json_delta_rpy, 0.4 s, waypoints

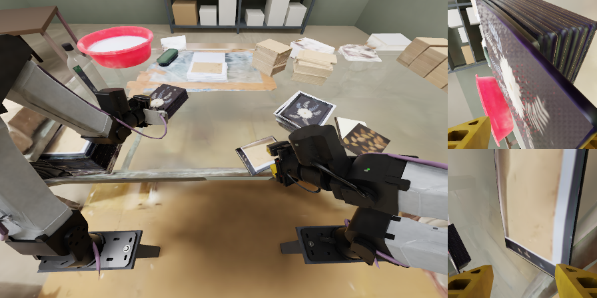R 222 -163 71, 66 26 -70, -65 -26 -71, 48. L 477 283 63, 92 -8 -38, -37 14 -92, 50. Camera -18 -3 461, 58 -2 -81, -2 -100 1

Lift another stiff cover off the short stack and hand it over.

{"right": {"position": {"x": 0.3, "y": 0.5, "z": -0.5}, "rotation": {"roll": 0.0, "pitch": 0.7, "yaw": 0.0}, "grip": 0.51}, "left": {"position": {"x": 1.2, "y": 0.0, "z": 3.4}, "rotation": {"roll": -0.2, "pitch": -0.5, "yaw": 0.0}}}
